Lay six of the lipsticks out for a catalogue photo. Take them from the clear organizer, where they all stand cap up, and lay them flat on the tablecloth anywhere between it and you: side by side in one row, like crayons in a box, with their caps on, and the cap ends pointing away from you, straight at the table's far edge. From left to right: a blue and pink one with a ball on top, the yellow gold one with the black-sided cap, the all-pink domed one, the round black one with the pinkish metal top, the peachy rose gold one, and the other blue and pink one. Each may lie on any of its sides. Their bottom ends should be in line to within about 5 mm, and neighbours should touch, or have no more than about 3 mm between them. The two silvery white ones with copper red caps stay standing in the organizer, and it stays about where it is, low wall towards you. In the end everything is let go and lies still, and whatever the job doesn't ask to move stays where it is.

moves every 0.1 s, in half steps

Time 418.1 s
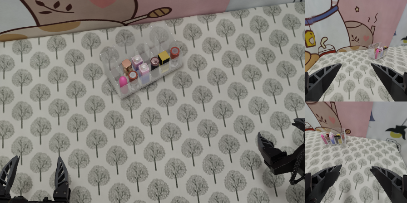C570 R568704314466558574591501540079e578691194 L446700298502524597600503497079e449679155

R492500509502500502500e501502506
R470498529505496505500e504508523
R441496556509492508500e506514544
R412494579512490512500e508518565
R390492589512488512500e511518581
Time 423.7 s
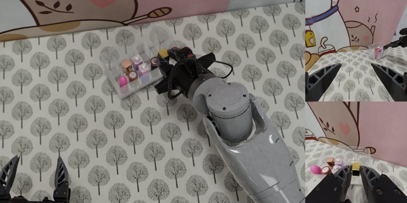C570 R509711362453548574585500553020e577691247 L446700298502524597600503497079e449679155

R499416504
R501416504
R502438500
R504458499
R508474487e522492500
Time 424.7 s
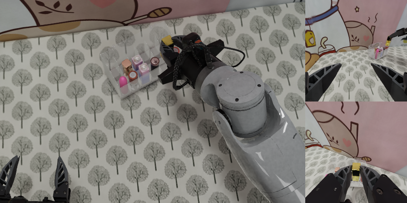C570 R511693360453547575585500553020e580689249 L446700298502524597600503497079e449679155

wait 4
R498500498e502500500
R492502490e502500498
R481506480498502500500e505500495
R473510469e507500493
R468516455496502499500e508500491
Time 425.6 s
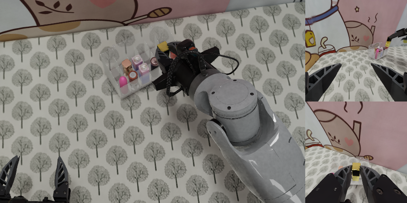C570 R508695355455548575586501551020e582689248 L446700298502524597600503497079e449679155

R466522445492504499500e510500490
R464528434491502496500e510500490
R467532425489500494500e510500488
R471538417485500493500e511500486
R474540414485500491500e510500488
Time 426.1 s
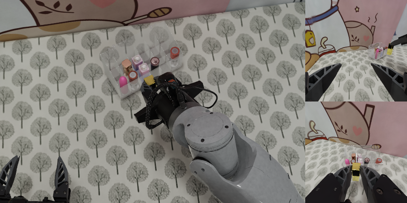C570 R501702338460558571588502548020e584689245 L446700298502524597600503497079e449679155

R480542413485500491500e512500488
R486540414483498491500e512500488
R490534421486498489500e510500490
R494528434490498490500e508500491
R496522446491498492500e507500493
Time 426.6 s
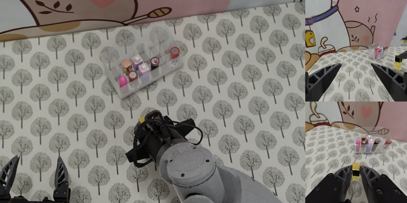C570 R499711319465569563588500548020e587689243 L446700298502524597600503497079e449679155

R498512467495498495500e505500495
R498504487e502500498
R501502496
hold
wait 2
R498522498
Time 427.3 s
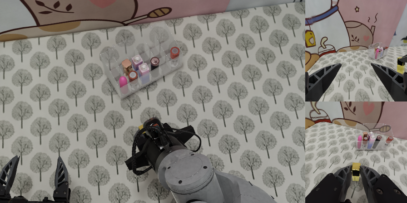C570 R498713316466570562587500549020e587689243 L446700298502524597600503497079e449679155

R499544496
R495540517496508497500e497492526
R489522539494514497500e471496543
R490516543496516497500
R496514534496520497500
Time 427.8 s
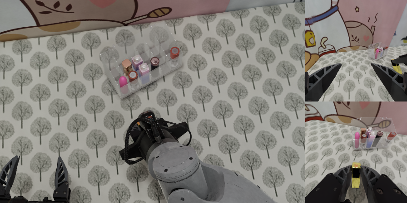C570 R497719322473572563592500540020e583688247 L446700298502524597600503497079e449679155

R495514526496520499500
R493514525496520499500e469502523
R499516524498520500500e473498523
R502514523498518500500
R502518521496520499500
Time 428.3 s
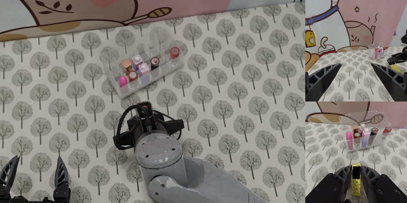C570 R497723328485574565597500523020e575690250 L446700298502524597600503497079e449679155

R502518521496520499500
R501530518496512499500
R499540518496504499500
R500534510
R499520504
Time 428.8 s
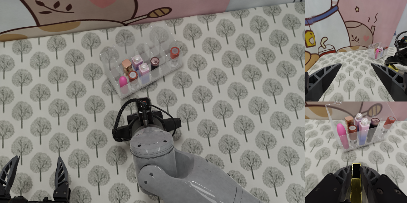C570 R497730331490576564599500516021e571691251 L446700298502524597600503497079e449679155

R500508502500500500514
R500504500500500500505
hold
hold
hold
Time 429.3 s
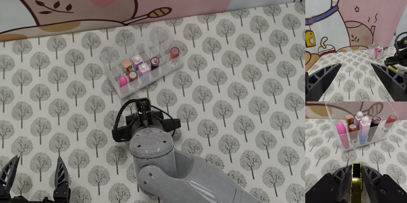C570 R497731331489576564599500516026e570691251 L446700298502524597600503497079e449679155

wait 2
R500486502
R500472502
R498446502e486504499
R496432501e481502503
R494456501
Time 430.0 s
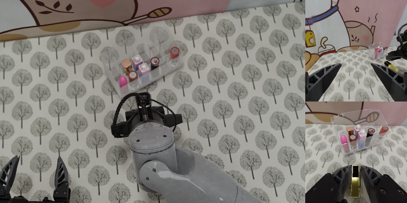C570 R497722331490577563599500516026e569691251 L446700298502524597600503497079e449679155

R496482501
hold
hold
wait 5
R501500504e500500500
R502500511504500503500e504500499
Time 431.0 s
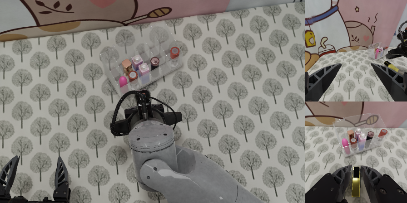C570 R497720332489576564599501516026e569691252 L446700298502524597600503497079e449679155

R504498521507498507500e513500496
R511498529509498508500e520498494
R517494538511498508500e523498494
R519492542514494511500e528498491
R522490545516492511500e535496488
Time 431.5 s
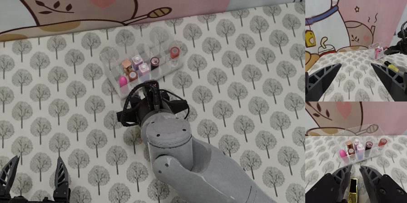C570 R498718340479567571597508522026e574690250 L446700298502524597600503497079e449679155

R526490544517490509500e537496489
R526486544519488506500e537494489
R529484538518486503500e537492489
R527484530518482503500e535492486
R530486526516482501500e535492486
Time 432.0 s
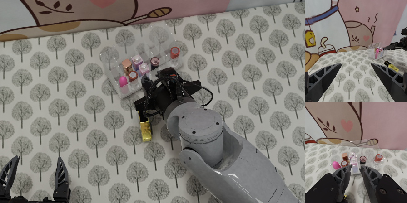C570 R503713350463553576592509538026e582689247 L446700298502524597600503497079e449679155

R527492517515482497500e533490488
R526492515513484494500e528490491
R523496508509484496500e524492490
R520496504509486496500e522492492
R516500501507490495500e518494493
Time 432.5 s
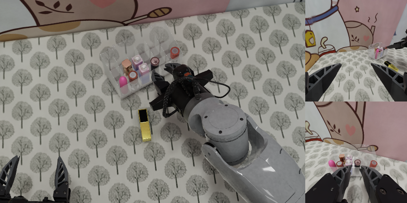C570 R507711352454547575585501552026e589687245 L446700298502524597600503497079e449679155

R510502500503494496500e509496498
R506500503e504498501
hold
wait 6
R492514513
R485526526
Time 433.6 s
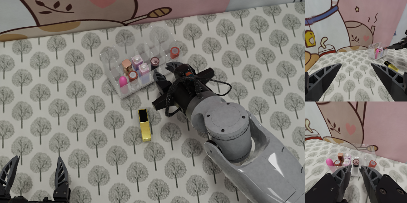C570 R507713354453547575585500553026e589687245 L446700298502524597600503497079e449679155

R481522525
R483512523
R486506520
R489504516
R490502510
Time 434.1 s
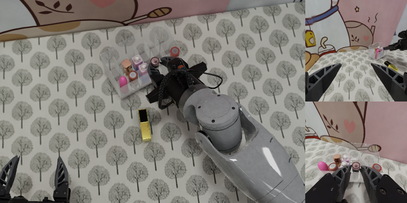C570 R504716359453547575585500553026e585687249 L446700298502524597600503497079e449679155

R493500507
R495500503500500502495
R498500502500500502495
R498498500500500500495
R498498500500500500495
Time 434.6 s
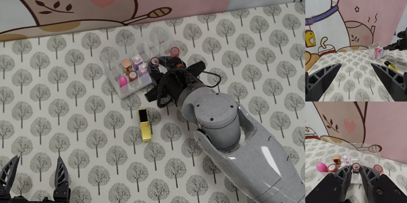C570 R504716359453547575585500553020e584687250 L446700298502524597600503497079e449679155

R498498500500500500495
R498498500500500500495
R498498500500500500495
R498488500500500500508
R496480499
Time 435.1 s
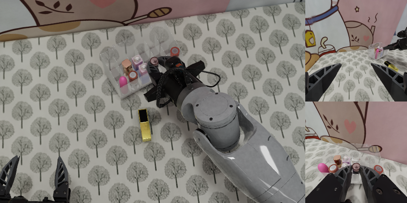C570 R503715359453548574585500553020e584687250 L446700298502524597600503497079e449679155

R498454502
R500432502
R499418504
R501420504
R502422502
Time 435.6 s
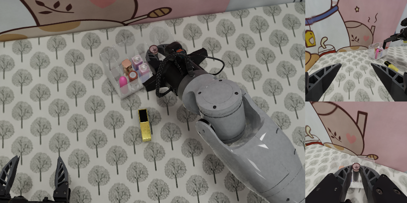C570 R503699359453548574585500553020e584685253 L446700298502524597600503497079e449679155

R499420504
R499450504e507486518
R500480502e510490510
hold
hold
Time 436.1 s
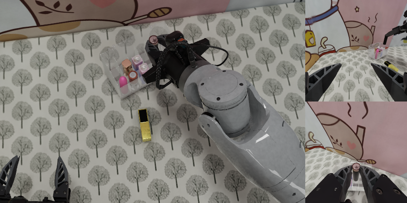C570 R503691359453547575585500553020e584684256 L446700298502524597600503497079e449679155

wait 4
R501504496e503500496
R503512484498504500500e506504489
R506524469494508499500e508508479
R508536449490510498500e512512470
R513546433486512497500e513514462
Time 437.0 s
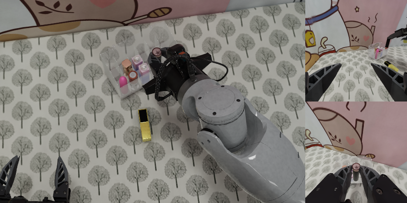C570 R505696352459551576588502547020e586685251 L446700298502524597600503497079e449679155

R515552419485512495500e516514456
R517552410483512493500e517512454
R518552404481512492500e517510454
R520548402481510490500e517508454
R522542406483508491500e516506458
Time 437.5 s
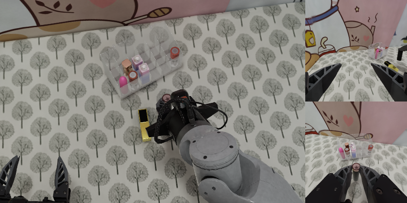C570 R511708329472564571594502535020e590688241 L446700298502524597600503497079e449679155

R518532418485506491500e513504464
R514524437487504493500e509502473
R507514461493502497500e505502485
R505506485e503500493
R501502496
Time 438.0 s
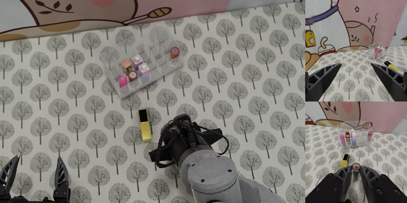C570 R514712318477571567595500532020e592688235 L446700298502524597600503497079e449679155

hold
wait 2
R500522500
R500544498
R497542518496502497500e503490525
R493524539494506497500e483496548
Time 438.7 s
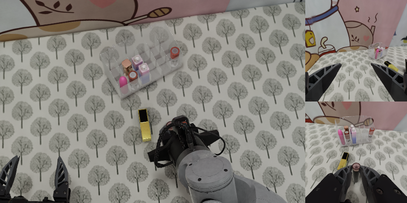C570 R513718321478571566595501531020e592687237 L446700298502524597600503497079e449679155

R492518553494512497500
R492522553494518497509
R495528548494520497500
R497534540494520499500e463504534
R497540528494512499500e482496529
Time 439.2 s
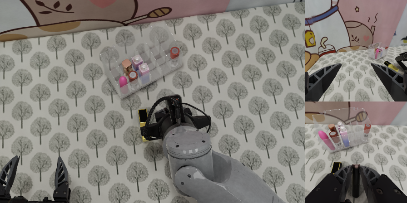C570 R512725332489575565599500516020e582690246 L446700298502524597600503497079e449679155

R496544522494502499500
R498532512
R501518504
R500508500500500498514
R500506500500500498505
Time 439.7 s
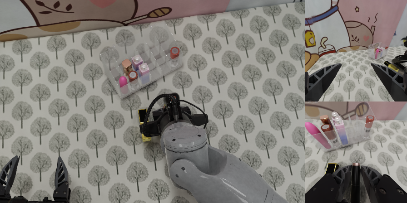C570 R512731334490576564599500516027e582689248 L446700298502524597600503497079e449679155

hold
hold
hold
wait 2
R498486500
R498472500
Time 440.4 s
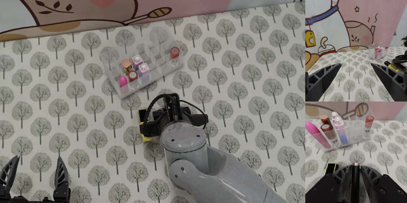C570 R512730334491577564599499515025e581689248 L446700298502524597600503497079e449679155

R498450502
R500434502e502488521
R497454504e506488520
R501480506
hold
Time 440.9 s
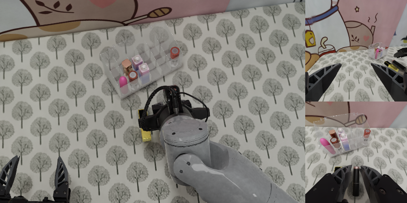C570 R512720334490576564599500516025e581688251 L446700298502524597600503497079e449679155

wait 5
R500500502e502500500
R496496509503498505500e504500499
R492494521509494508500e507500495
R492490529513494508500e510500492
R490488533514492511500e510500492
R487484536518488512500e512500490
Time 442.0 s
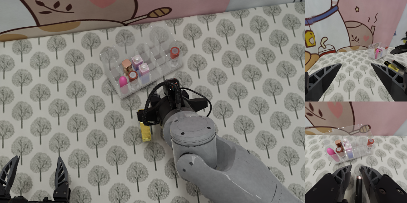C570 R508717341479567571597506523025e583687250 L446700298502524597600503497079e449679155

R489484537521486508500e514500488
R488484530521482506500e514498488
R487484526519480506500e514498488
R490488521518480503500e514498488
R492490513516478501500e512498490
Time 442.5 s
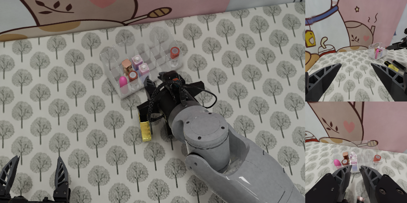C570 R503711347461552576590505542025e587687247 L446700298502524597600503497079e449679155

R493494507513480498500e512498490
R495498503511484496500e507498493
R496500501507486497500e507500495
R500504500502492498500e505500495
R504504501e503500496
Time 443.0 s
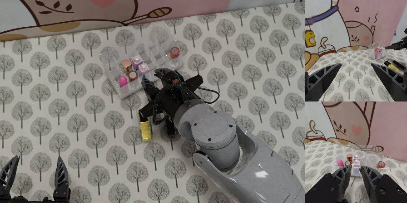C570 R501710348453547575584500553025e588687246 L446700298502524597600503497079e449679155

R502504500
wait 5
R493514513
R485528526
R481524525
R481514523
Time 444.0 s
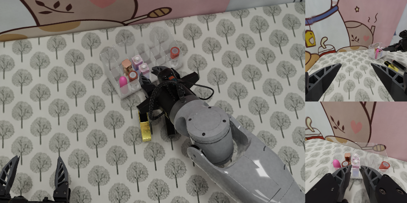C570 R499715352453547575585500553025e585687248 L446700298502524597600503497079e449679155

R484506519
R489504516
R492502511
R493502507
R496500501500500500495
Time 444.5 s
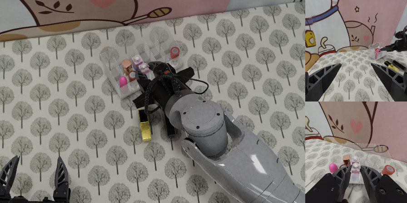C570 R498716355453547575585500553024e583687251 L446700298502524597600503497079e449679155

R496500499500500500495
R498500500500500500495
R498498500500500500495
R498498500500500500495
R498498500500500500495
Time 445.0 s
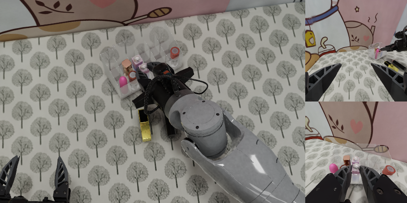C570 R497716355453547575585500553021e582687251 L446700298502524597600503497079e449679155

R498490500500500500508
R498480500
R498456500
R500438502
R499428504
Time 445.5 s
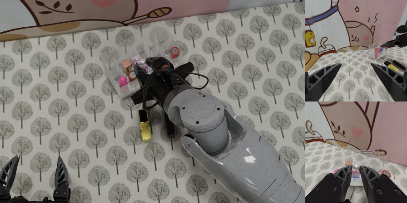C570 R497708355453548574585500553021e582686252 L446700298502524597600503497079e449679155

R502430502
R500432502
R500430502
R500456502e505488515
R500482502e508490510
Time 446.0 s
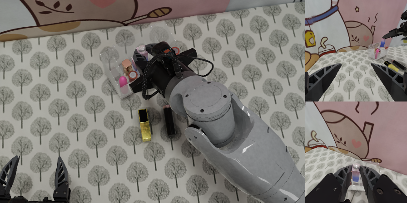C570 R497694355453547575585500553021e582685255 L446700298502524597600503497079e449679155

hold
hold
hold
R505502497e503500496
R514508488498506502500e508504487
R531520475494514501500e513510474
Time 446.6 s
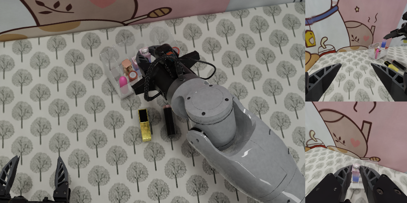C570 R499695354456548576586501550021e584685253 L446700298502524597600503497079e449679155

R546532462488518500500e518514461
R559542448486522499500e522514449
R567546435484524497500e527514442
R569548425481524494500e528510438
R572544420481522494500e526508438
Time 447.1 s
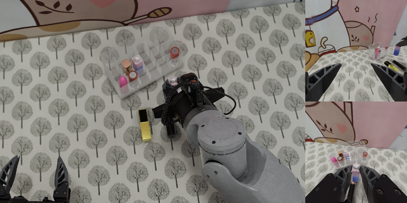C570 R516705339473559576595504530021e589688241 L446700298502524597600503497079e449679155

R570540418481520492500e526504438
R566536421481518490500e525500444
R552526430485514491500e521498453
R541520445489510492500e515496464
R523512464493506495500e510498478
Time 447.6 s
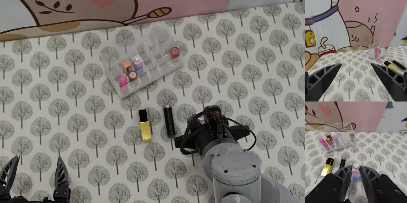C570 R530712323488570571599500516021e594688229 L446700298502524597600503497079e449679155

R509506483e503498493
R501502496
hold
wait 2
R500524498
R500546500
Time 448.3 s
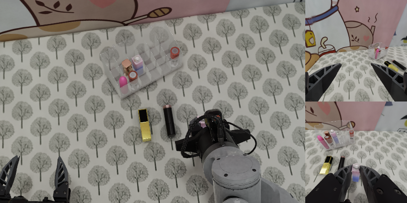C570 R530714322489570571599500516021e595688229 L446700298502524597600503497079e449679155

R499542518496500499500e511488527
R497524540494500499500e499492551
R494518552494500497500
R492522551494500497500
R491528545492500499500
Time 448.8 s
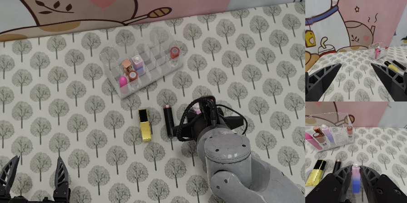C570 R529722332490574567599500515020e593687237 L446700298502524597600503497079e449679155

R493532539492500499500e495488546
R494538529e505484540
R500542522496498497500
R502534511
R503522505
